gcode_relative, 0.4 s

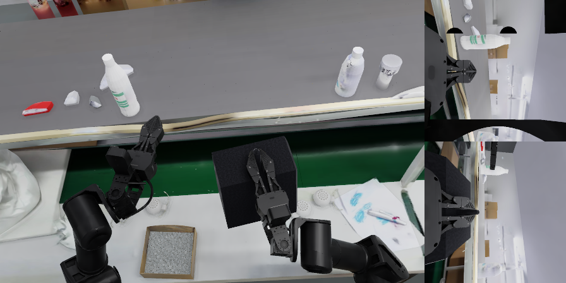R 507 -43 505, 97 19 16, 20 -98 -1, 16. L 589 229 587, 97 -24 -5, -24 -97 0, 0. Camera 2 22 1335, 56 6 -83, -3 -100 -9

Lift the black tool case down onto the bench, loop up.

T1 G91 G1 X-1.3 Y6.6 Z-111.6 A0.0 B0.6 C0.3 S0.0
